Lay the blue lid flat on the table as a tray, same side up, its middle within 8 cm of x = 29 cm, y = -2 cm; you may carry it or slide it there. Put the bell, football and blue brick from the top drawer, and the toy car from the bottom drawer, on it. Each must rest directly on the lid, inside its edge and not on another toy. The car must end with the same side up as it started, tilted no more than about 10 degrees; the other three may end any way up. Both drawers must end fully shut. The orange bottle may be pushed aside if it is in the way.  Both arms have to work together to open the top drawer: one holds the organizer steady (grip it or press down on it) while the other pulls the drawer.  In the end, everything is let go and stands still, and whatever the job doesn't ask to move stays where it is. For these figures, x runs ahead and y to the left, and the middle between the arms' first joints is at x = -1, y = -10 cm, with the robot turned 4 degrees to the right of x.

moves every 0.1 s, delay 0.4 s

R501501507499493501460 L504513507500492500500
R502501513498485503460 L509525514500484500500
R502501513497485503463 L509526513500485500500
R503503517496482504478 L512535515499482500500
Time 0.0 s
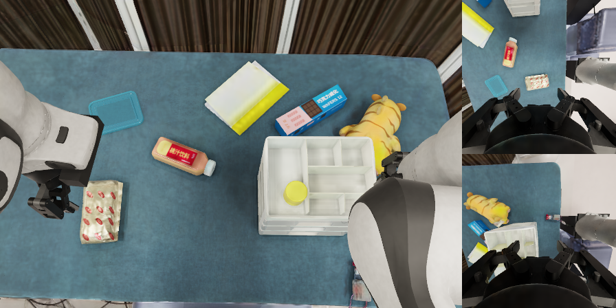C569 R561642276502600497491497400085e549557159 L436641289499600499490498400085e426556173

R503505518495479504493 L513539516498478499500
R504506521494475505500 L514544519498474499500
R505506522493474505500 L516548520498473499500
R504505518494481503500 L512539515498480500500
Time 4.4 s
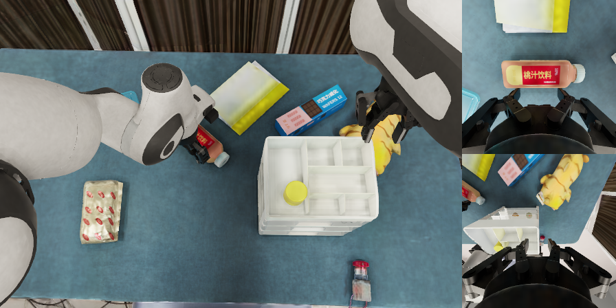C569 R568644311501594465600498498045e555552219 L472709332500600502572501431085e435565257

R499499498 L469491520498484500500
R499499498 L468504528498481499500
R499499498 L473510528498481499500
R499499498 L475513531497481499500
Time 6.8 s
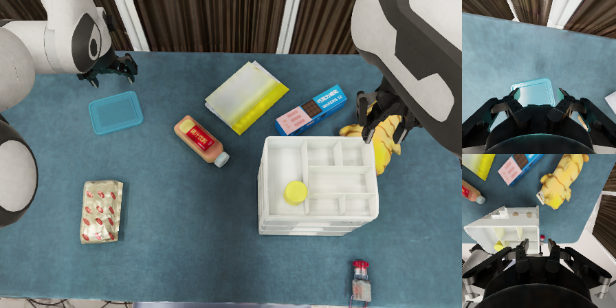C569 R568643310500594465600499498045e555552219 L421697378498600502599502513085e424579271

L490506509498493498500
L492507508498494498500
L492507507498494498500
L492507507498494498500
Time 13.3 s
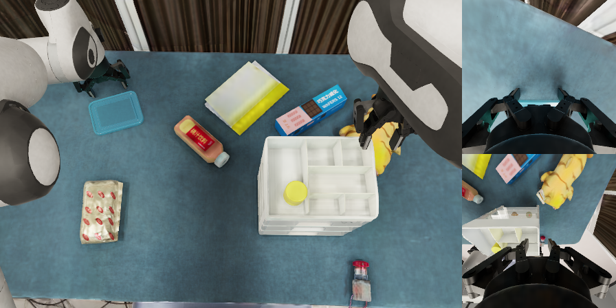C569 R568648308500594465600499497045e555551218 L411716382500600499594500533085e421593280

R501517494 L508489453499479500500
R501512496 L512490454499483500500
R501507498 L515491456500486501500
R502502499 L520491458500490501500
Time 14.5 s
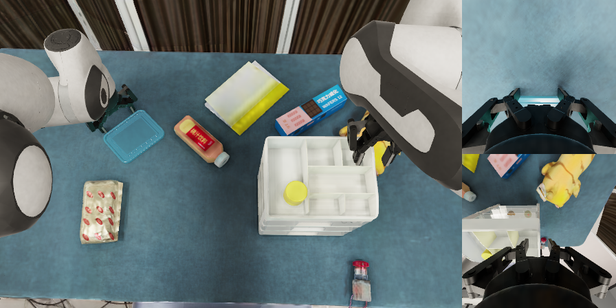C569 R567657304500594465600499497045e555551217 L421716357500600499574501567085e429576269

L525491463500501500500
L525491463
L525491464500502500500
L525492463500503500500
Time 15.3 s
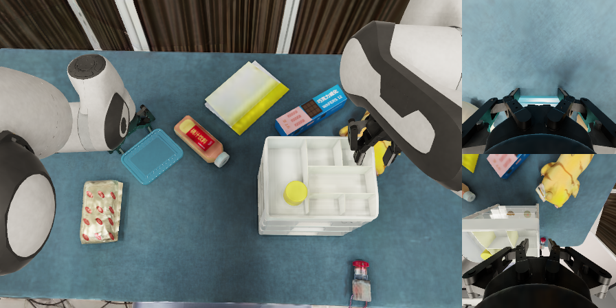C569 R568657305501594466600499497045e555551217 L434716342499600499573501568085e434569262

L526492463500503500500
L526492463500503500500
L526492463501503500500
L526492462500504500500
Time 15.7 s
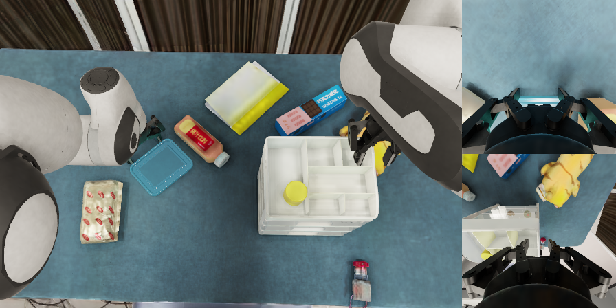C569 R568657304500594466600499497045e555551217 L441716335499600499574501567085e437567259

L526492462501504500500
L525492461500504500500
L525492462500504500500
L524493462500504500500
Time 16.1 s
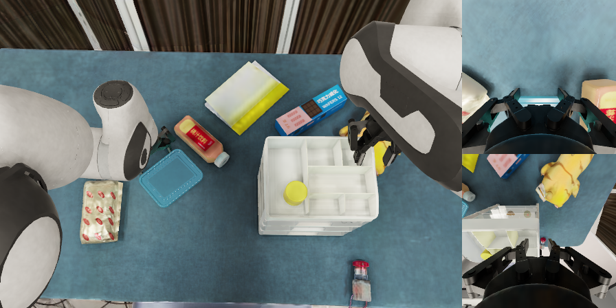C569 R568657304500594466600499497045e555551217 L448716327499600499575501566085e440565255

L524492463501504500500
L523493462500503500500
L523492462
L522493461
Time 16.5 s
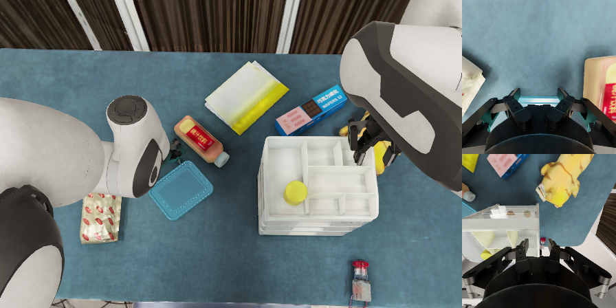C569 R568657304500594466600499497045e555551217 L456716319500600499577501564085e442563252

L522493460
L522493461
L521493461
L520493463
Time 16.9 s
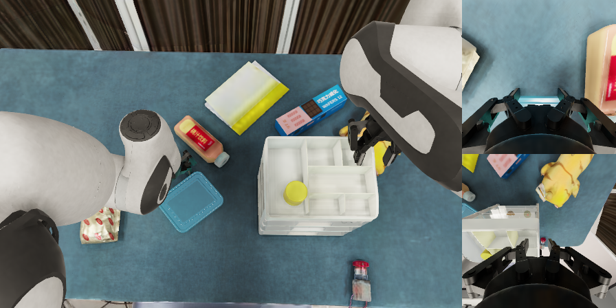C569 R568657304500594466600499497045e555551217 L462716311500600499577501563085e444561249

L518494465
L516494468
L514494470
L511494473
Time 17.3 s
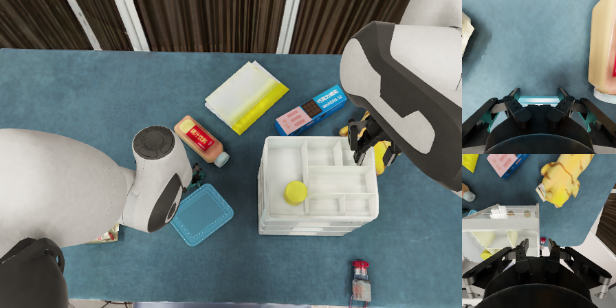C569 R568657304500594466600499497045e555551217 L469716303500600499577501563085e446560245

L510494475
L506492479501503500500
L504489483501503500500
L500480488
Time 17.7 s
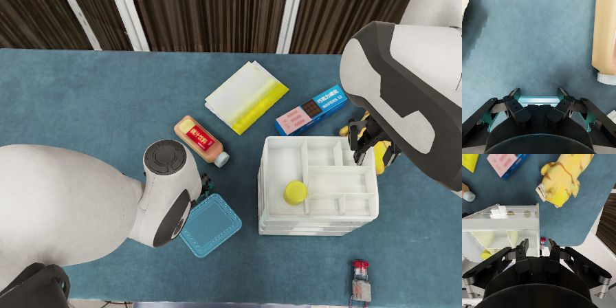C569 R568657304500594466600499497045e555551217 L474716297500600499577501564085e448559243

L498472491
L497464492
L495461491
L495462490
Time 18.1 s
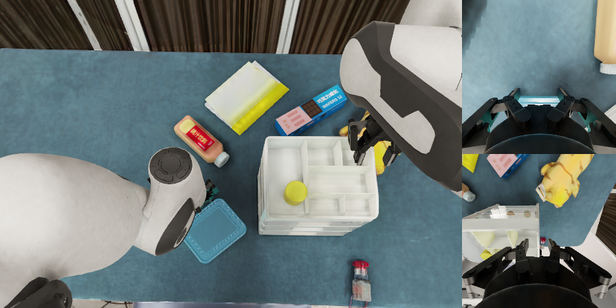C569 R568657304500594466600499497045e555551217 L476716294500600499578501563085e448558241

L494467489
L494473488
L494479487
L494483488499502502500
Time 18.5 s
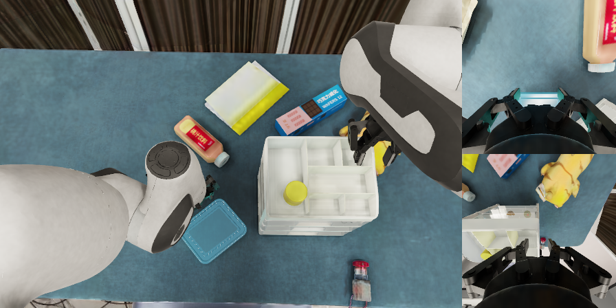C569 R568657304500594466600499497045e555551217 L476709295501600500578500563085e445555236

L494485488499502502500
L494485489500502502500
L494484490500502502500
L494486490
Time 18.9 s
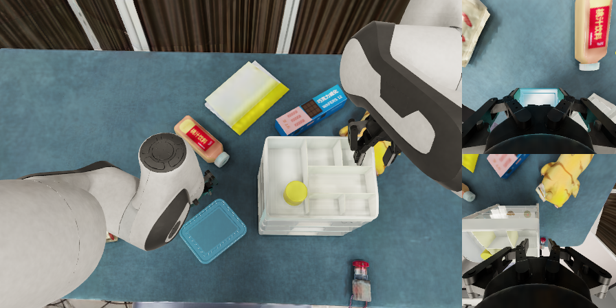C569 R568657304500594466600499497045e555551217 L476702295501600500578499563085e441552229

L494489489
L493491490
L493494489500502502500
L493494489500502502500
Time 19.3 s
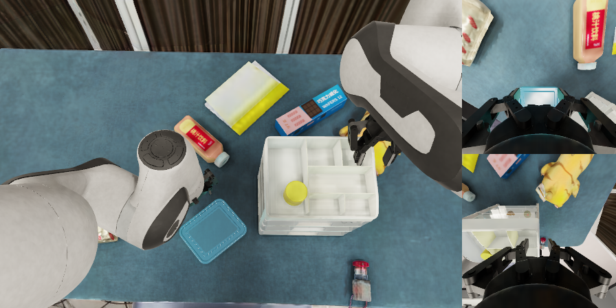C569 R568657304500594466600499497045e555551217 L476699295501600499578500563085e439551227

L493495489500502502500
L495494491
L497495494
L499496496
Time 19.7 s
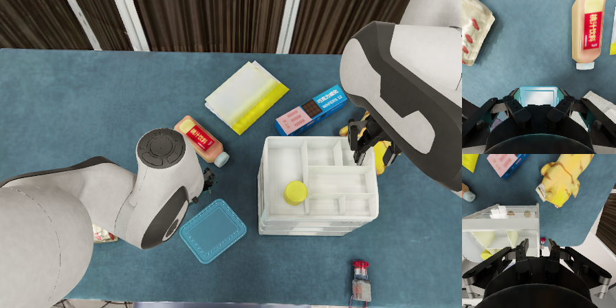C569 R568657304500594466600499497045e555551217 L476698295501600500578500563085e438551226

L500498499
hold
L501502501
L501503501
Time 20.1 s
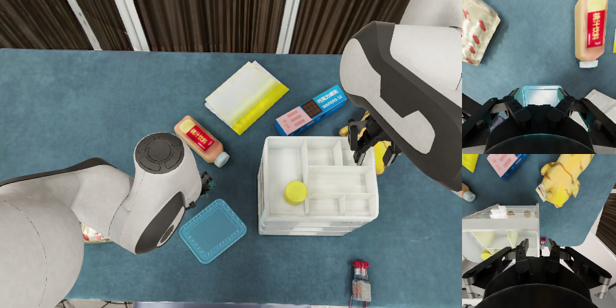C569 R568657304500594466600499497045e555551217 L475697293499600500579501562085e437550223

L501503501
L501503502
L501503502
L500503502
L500503502
L500503502
R499500500500500500460 L507497489502505501460
R499500500500500500460 L513492477504509501460
R500500500500500500460 L519487465506512501460
R500500501500500500472 L518485467506510500469
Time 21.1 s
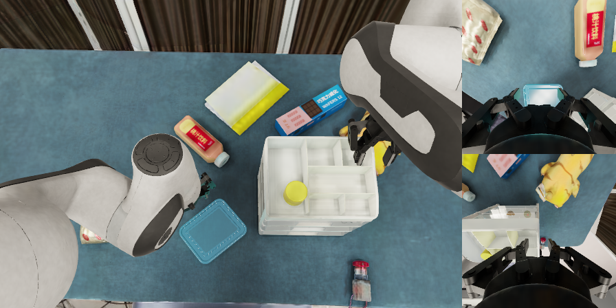C569 R568657304500594466600499497045e555551217 L475696292500600500579500562085e436550222

R500499501500500500487 L521480466508510500483
R499499501500500501495 L523477468510511500495
R499499501500500501495 L527476466511512500500
R499499501500500501495 L521480473510510499500
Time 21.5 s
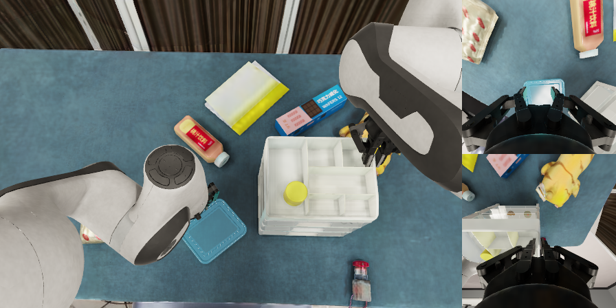C569 R568657304501594465600498498009e555551217 L478697287497600501583502555049e436550220

L524480475510509499500
L526479478511510500500
L531478477512511501500
L525481481510509501500
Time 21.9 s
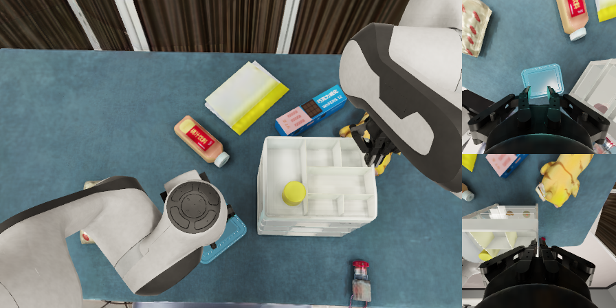C569 R568657304501594465600498498005e555551217 L486693278496600509589500546038e434549212

L528483485509508501500
L531484490510509502500
L538484493511510503500
L531486497509507503500
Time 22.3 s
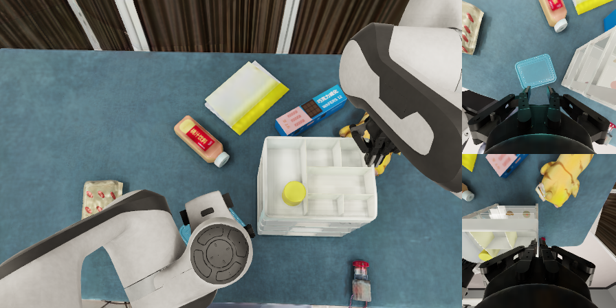C569 R568657304501594465600498498005e555551217 L497688270496598519594497535038e433548205

L534487500508507503500
L536489504507507504500
L542491505507508504500
L536495504505506503500
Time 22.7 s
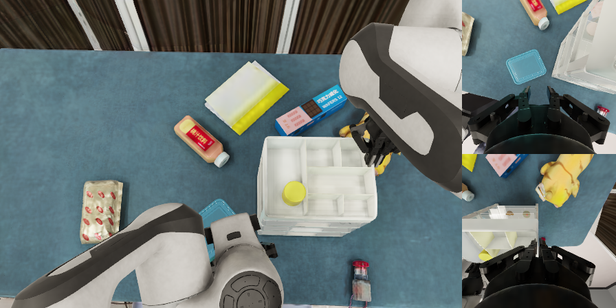C569 R568657304501594465600498498005e555551217 L505685265498596527596495526038e433549202

L540497505504507503500
L542497508503507504500
L544495510503508504500
L540496509502506503500
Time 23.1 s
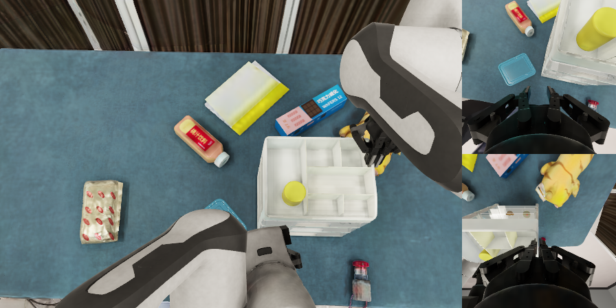C569 R568657304501594465600498498005e555551217 L516680264498593536598495517038e436549202

L536497508501506502500
L530498507501505502500
L525498506501505502500
L521498506501504502500
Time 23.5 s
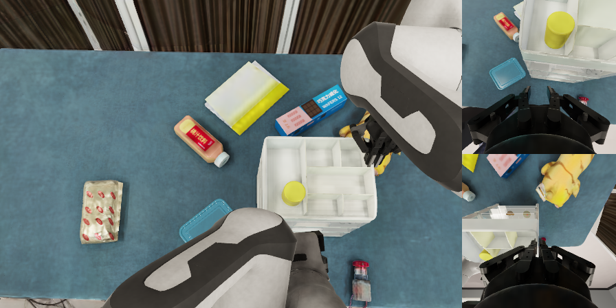C569 R568657304500594466600499498005e555551217 L527678265499591542600497509038e441549206

L518498505501503502500
L516498504501502502500
L514498504500502501500
L514499503500502501500
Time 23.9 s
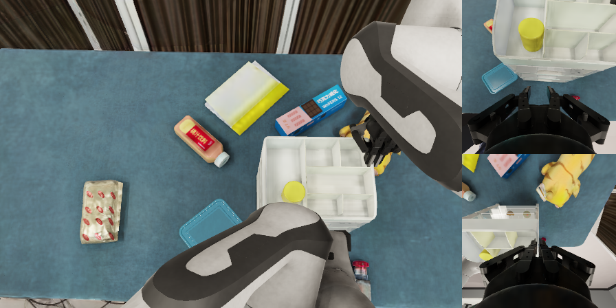C569 R567657304500594466600499498005e555551217 L535676267500590544600498503038e445550211

L513499503500502501500
L512499503500502502500
L510500502
L507501502
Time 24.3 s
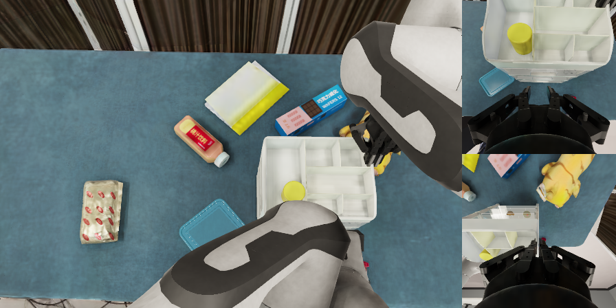C569 R567657304500594466600499498005e555551217 L539675267501589545600499501038e446550213

L505502501
L504502501
L504501501
L504501501
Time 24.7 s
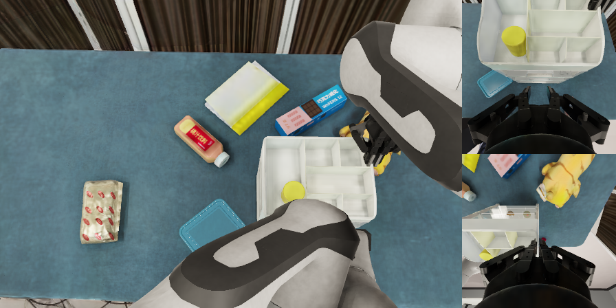C569 R567657304500594466600499498005e555551217 L541674268501589545600499500038e447551215

L504501501
L503501502
L501501502
hold
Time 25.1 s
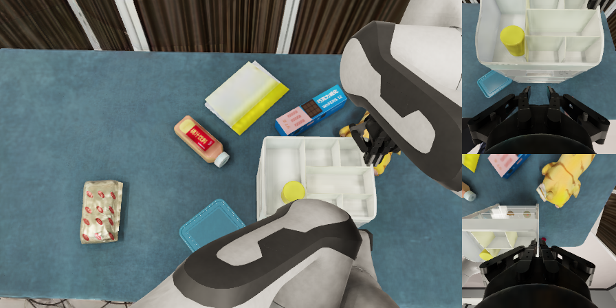C569 R567657304500594466600499498005e555551217 L541674268500589545600500499038e448551215

hold
hold
hold
hold
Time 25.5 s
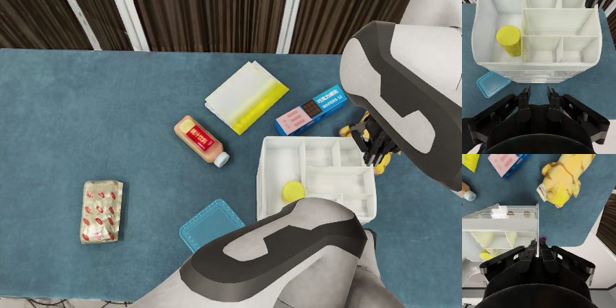C569 R567657304500594466600499498005e555551217 L542675268500589545600500499038e449551216

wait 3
L500503506502500500500
L501508511503500499500
L500510516503499499500
L500512517502498499500
L501511513
